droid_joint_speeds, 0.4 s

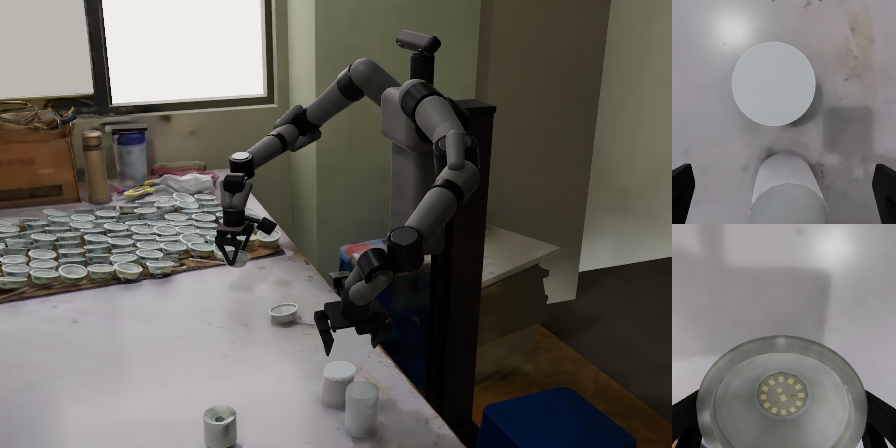R joints -37 43 -49 -100 -41 -18 -80, 443 -128 87, 0 -1 -100, 54 84 -1, 74. L joints -35 71 -35 -53 4 -41 -78, 375 518 144, -3 -30 -95, -100 5 1, 89. Camera 845 1693 849, -33 -88 -34, -94 35 0

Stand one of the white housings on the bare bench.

[-0.11, -0.42, -0.10, 0.28, -0.10, -0.21, -0.05, 0.24, 0.00, 0.00, 0.00, 0.00, 0.00, 0.00, 0.00, 0.01]
